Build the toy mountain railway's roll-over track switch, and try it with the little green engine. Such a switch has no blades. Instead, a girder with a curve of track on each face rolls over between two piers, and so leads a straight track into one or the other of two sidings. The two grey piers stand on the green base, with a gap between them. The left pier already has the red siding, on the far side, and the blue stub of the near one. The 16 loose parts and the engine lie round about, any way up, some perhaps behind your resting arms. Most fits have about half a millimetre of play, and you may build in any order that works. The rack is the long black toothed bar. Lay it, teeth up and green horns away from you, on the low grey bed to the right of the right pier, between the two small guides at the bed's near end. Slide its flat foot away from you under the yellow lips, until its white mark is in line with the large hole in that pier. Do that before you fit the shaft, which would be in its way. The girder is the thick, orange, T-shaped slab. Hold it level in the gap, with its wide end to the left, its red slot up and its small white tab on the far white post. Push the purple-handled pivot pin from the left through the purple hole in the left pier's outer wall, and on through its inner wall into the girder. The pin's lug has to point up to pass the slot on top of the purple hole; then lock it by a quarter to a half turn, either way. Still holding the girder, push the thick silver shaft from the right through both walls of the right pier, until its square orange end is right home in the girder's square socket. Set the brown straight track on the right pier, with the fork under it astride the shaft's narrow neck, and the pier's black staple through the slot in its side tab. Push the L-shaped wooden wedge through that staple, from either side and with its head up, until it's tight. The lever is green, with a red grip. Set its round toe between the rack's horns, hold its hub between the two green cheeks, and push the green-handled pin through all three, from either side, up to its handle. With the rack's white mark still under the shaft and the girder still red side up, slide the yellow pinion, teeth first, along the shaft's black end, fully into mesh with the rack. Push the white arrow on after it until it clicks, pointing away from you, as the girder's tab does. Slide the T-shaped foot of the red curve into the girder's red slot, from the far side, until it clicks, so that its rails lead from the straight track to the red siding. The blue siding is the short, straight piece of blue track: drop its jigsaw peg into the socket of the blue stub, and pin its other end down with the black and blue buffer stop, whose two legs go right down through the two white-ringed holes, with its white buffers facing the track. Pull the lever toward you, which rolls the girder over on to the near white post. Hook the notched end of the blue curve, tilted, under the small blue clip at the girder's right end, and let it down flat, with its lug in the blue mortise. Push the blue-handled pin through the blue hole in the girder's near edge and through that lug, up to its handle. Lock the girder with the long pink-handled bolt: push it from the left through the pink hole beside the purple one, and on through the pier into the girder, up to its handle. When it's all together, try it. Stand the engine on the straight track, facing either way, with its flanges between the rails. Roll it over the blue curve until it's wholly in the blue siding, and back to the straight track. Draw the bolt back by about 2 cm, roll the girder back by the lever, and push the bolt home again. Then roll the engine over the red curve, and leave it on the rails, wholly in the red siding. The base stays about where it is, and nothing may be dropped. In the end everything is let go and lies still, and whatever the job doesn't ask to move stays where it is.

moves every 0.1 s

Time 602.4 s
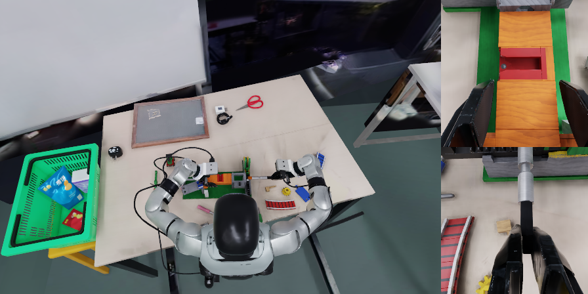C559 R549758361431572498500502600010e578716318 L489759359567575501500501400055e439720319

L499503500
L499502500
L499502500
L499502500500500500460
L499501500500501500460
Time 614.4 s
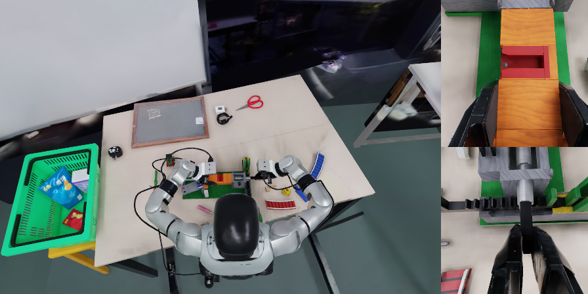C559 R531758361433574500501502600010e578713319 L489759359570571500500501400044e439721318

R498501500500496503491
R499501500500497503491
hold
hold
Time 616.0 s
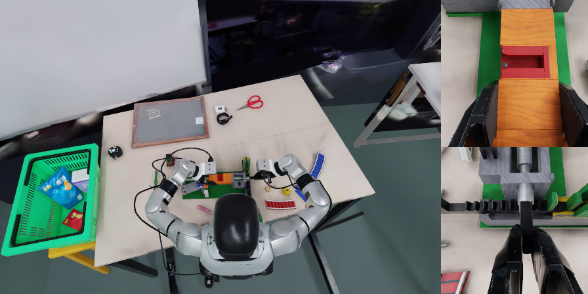C559 R530758361431572497499503600010e576714320 L489759359570571501500501400044e439721318

R495499499 L500500498
R495499499 L500499499
R495499499 L500500500
R495499499 L500501500
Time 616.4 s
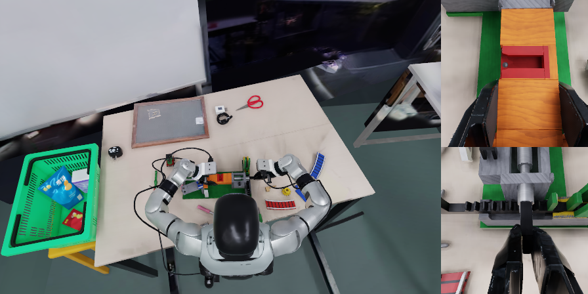C559 R530758361431572497499503600010e576714320 L489759359570571501500501400044e439721318

R495499499
R496499499
R497499500
hold
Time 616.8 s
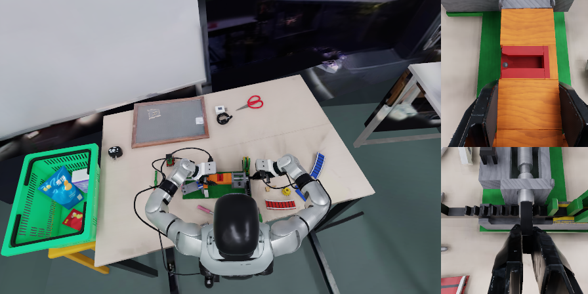C559 R529758361430572497498502600010e576715321 L489759359570571501500501400044e439721318

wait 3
R501499500 L500500500
R500499500501500501491 L500499499
R499499500 L500499500
R498499500501499501491 L500500501
R497499499 L500501501
R496499499 L500502500
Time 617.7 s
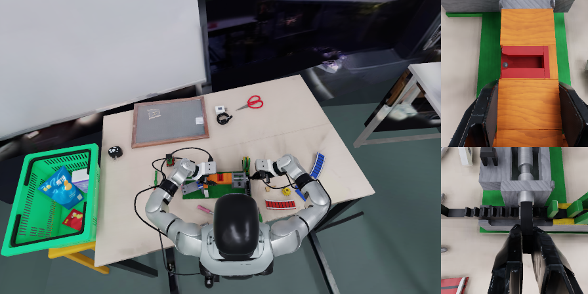C559 R528758361430571497498502600010e576715321 L489759359570571500500500400044e439721318

R495499499
R495499499 L500501498
R494499499 L500501498
R495499499 L500500497
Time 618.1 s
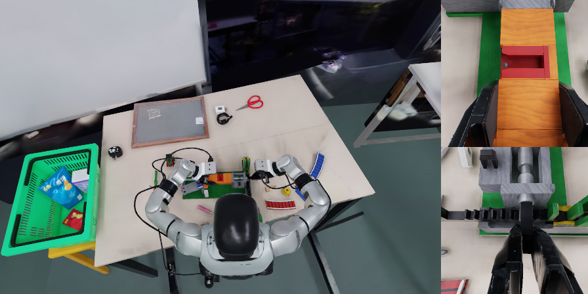C559 R528758361430571497498502600010e576715321 L489759359570571501500501400044e439721318

R495499499 L500499498
R496499499 L500499499
R496499499
R496499499 L501500499
R496499499
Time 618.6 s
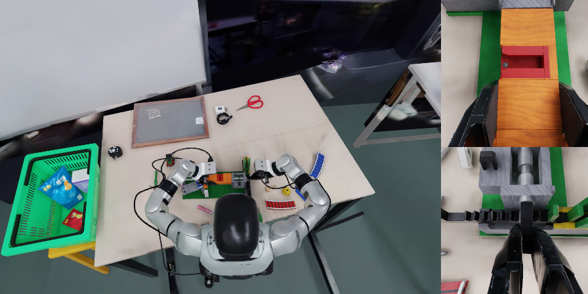C559 R527758361430571497498502600010e576715321 L489759359570571501500501400044e439721318

R497499499
R497499499
R498499499
R498499499
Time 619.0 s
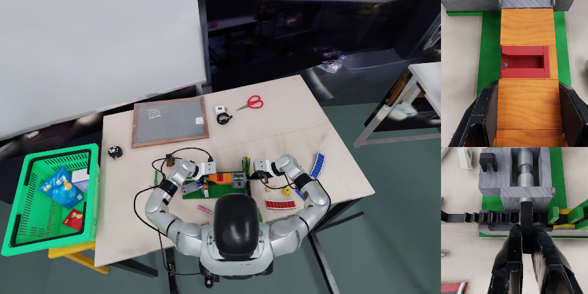C559 R527758361430571497498502600010e576715321 L489759359570571501500501400044e439721318

hold
hold
L501500500500500499516
R500499500 L501500500500500499516
R500500500500500500516 L500500500500500499514
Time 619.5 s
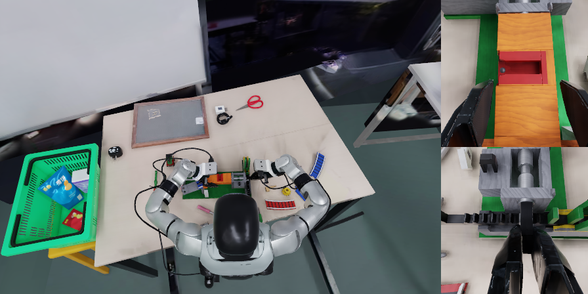C559 R527758361430571497498502600010e576715321 L490759359571570500500500400057e439721318

R500500500500500500516 L497500502
R503502501499501499511 L497500502
R509506502498503497500 L497500502
R508505502498503498500 L498500501
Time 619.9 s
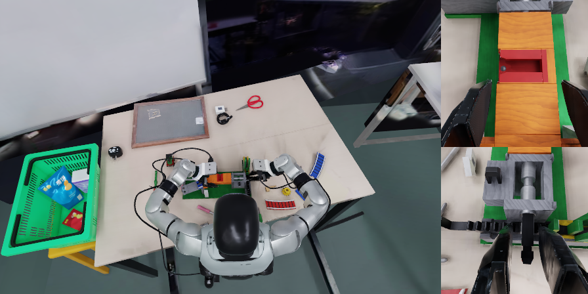C559 R525756360428570496495501600024e575715321 L489759359571571500500500400059e439721318

R506505501499502498500
R504504500
R503503500
R502501500
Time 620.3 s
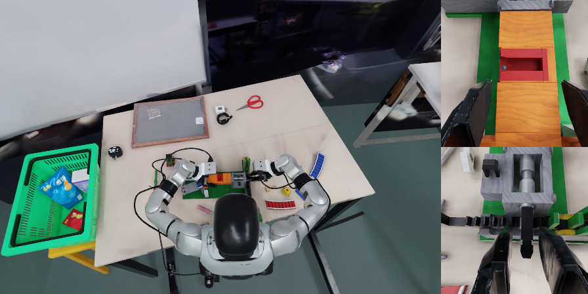C559 R526757361429570496496502600024e575715321 L489759359571571500500501400059e439721318

hold
hold
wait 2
R507495500 L494494500
R514490501500501500500 L487487500
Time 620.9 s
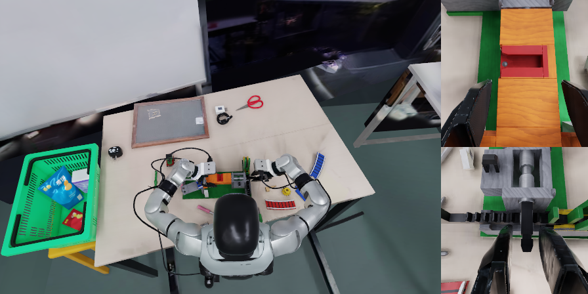C559 R528757361430571496497502600024e576714320 L487758359570571501501500400059e438720318

R519482501500503505500 L492478496501506500500
R520476502501504510500 L501470493502512499500
R526469503502508519505 L519467484504523500500
R530464504503511525505 L531468477506530502500
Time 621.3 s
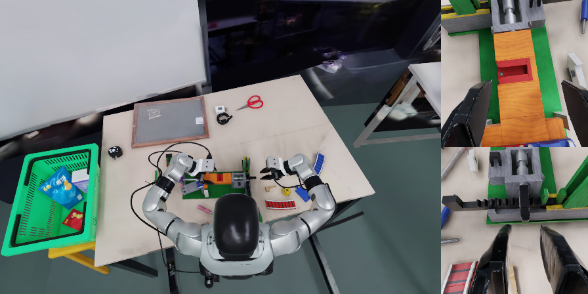C559 R537750361422562502505503600027e580713316 L489748356570571491483504402059e439716320

R535459506505516529500 L541477470509535506500
R536456507508518531500 L542486466510536510500
R533458507509517527500 L541498464512535513500
R530461507510516524500 L539506464514533514500e529483523
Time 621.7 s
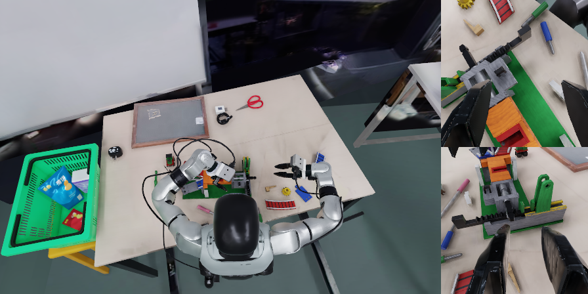C559 R549740362409537520523503597029e584714308 L503741347558577474446512417059e446713327

R523469506509513517500 L537516466516531516464e534482522
R519476505507511513500 L535523469517529517464
R510484503505506507500 L531530475517526518478
R506491502503503503500 L526531483518523517495
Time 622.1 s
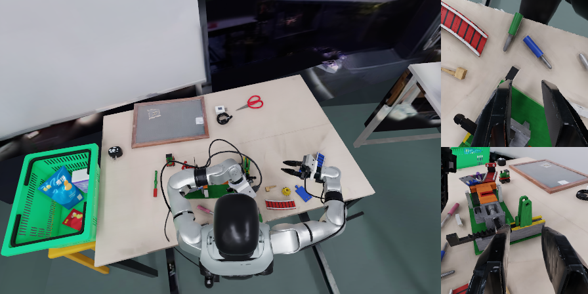C559 R555732363408519534535500594029e586714305 L518747334528592474414512451025e462707335

R502495501 L519527492516517514500
R502497501 L514523498513512511500e533490503
R502497501 L510518503511507508500e524490501
R501497501 L508515502508506506500
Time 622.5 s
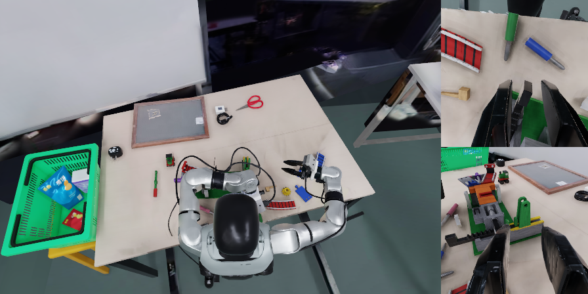C559 R556732363408519535536500593029e586714305 L524753332514598484406508467024e473704337

R501498501 L507514500506506505500
L508513503508506505500
L509512504508506505500
L509512504508506505500
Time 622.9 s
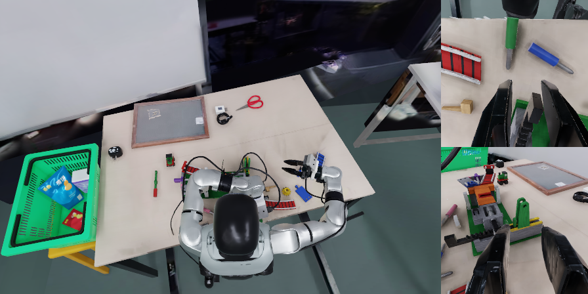C559 R556731363408519535536499593029e586714305 L527758331506599489403504476024e480705336

L509512505508506505500e521495496
L509513505508506505500e521495495
L509513505508505505500
L508514503506504505500
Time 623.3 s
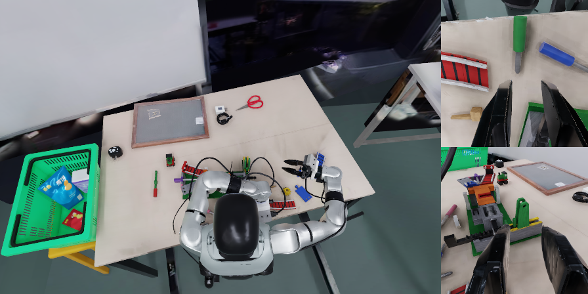C559 R556731363408519536536499593029e586714305 L530762331501600496401501484024e487704335

L505509505505503503500
L502504507504501502500
L500501506503500501500
L500501504
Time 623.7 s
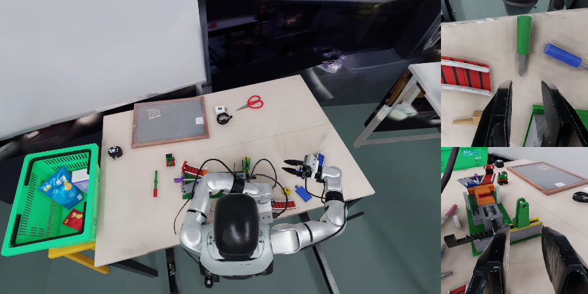C559 R556731363408519536536499593029e586714305 L532764331499600498401498486024e489705334

L501501503
L501501503
L500500503
L500500502
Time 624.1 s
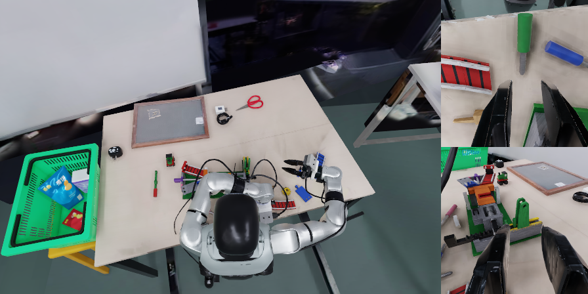C559 R556731363408519536536499593029e586714305 L532764332498600499401498486024e490705334

hold
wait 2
L500506501498501499500
L500513502495501499500
L501517501493502499500
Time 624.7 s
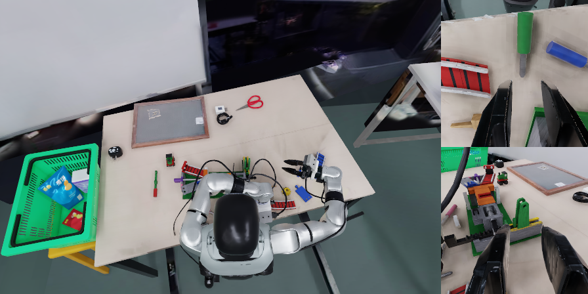C559 R556731363408519536536499593029e586714305 L532767332499600496401498486024e490707334

L501516502494502499500
L501512500495502499500
L500510499497501499500
L500509498
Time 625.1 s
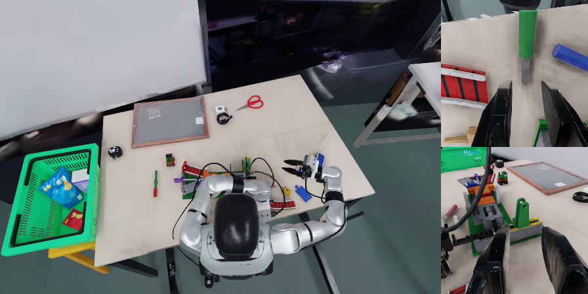C559 R556731363408519536536499593029e586714305 L532771333500600492401499488024e490710333

L500510498498501500500
L500507498
L500506499
L500506498
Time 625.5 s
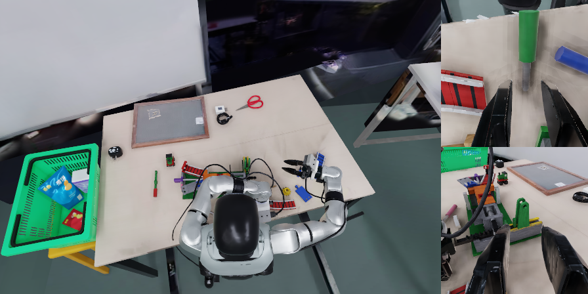C559 R556731363408519536536499593029e586714305 L532773333499600491401498488024e490711333

L500507497
L500506497
L500504498
L500503498
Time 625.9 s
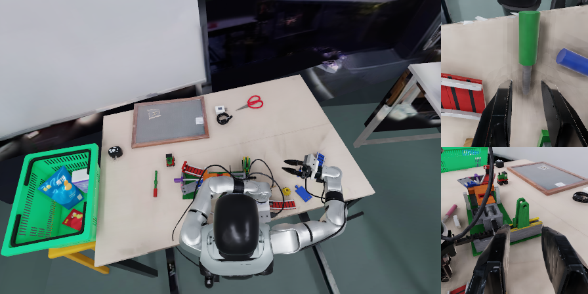C559 R556731363408519536536499593029e586714305 L532774333499600491401498489024e490712333

L500503498
L500503498
L500503498499500500477
L500503498499500500477
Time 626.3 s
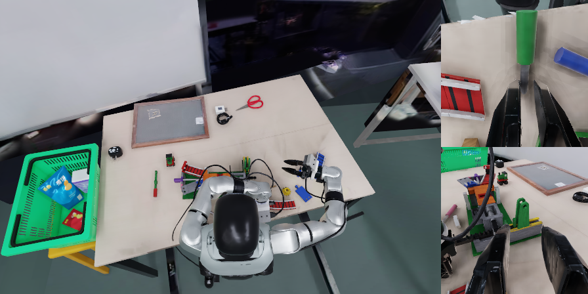C559 R556731363408519536536499593029e586714305 L532774333498600491401497489009e490712333

L502503497499500499490
L501503497499500499495
L501503498499500499495
L501503497499500499495
L501503497
L501503497
L501503497
L501503497
L501503497
L501503497
L501503497
L501503497
L501503497
L501503497
L501503497
L501503497
L501503497
R492492498500496501500 L501492497
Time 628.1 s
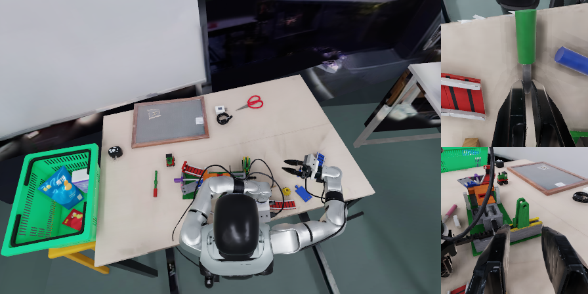C559 R556731364408518535536499593029e586714305 L532774333499600491401498488006e490712333

R485484497500492502500 L501481497
R473474495499487501500 L501477488491499495495
R465469493499484500500 L502480478482498489495
R457469490502483497500 L503487468473497482495
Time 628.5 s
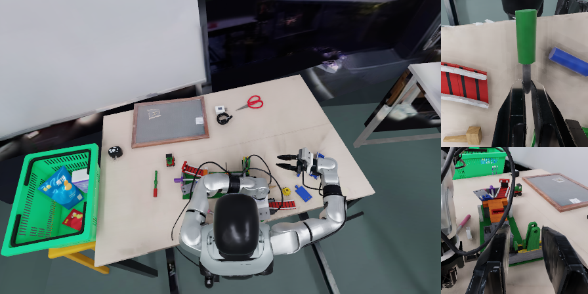C559 R548722363404516524524498597029e585711307 L532769332505599485401502486006e486710334

R452472489504484494500 L506490462468497477495
R448477490510490490500 L509485465468494473495
R445481491514495488500 L510477472470491471495
R449489492517501489500 L509468483473487470495
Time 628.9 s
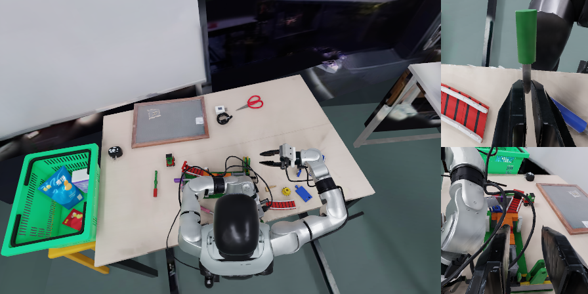C559 R531712360404523513510485598029e585706310 L532768322534582454407522470006e473719334

R454493493518504491500 L509462490475485470495
R466498495515506495500 L505457503479480470495
R474499496513506497500 L501454512481477470495
R486500498508505498500 L493451523484474471495
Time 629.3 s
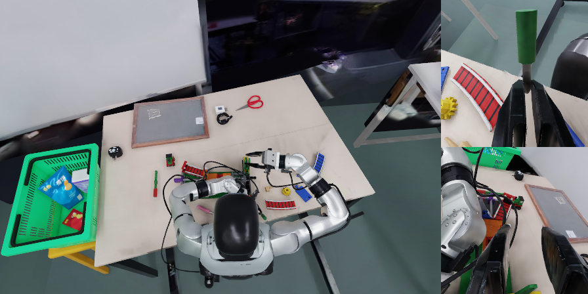C559 R517710359407527525514465593029e585704310 L532757324574548453434540436006e457725329

R494501498504502499500 L487450530486472472495
L477451537491470475495
L470452540493469478495
L462454541497468483495
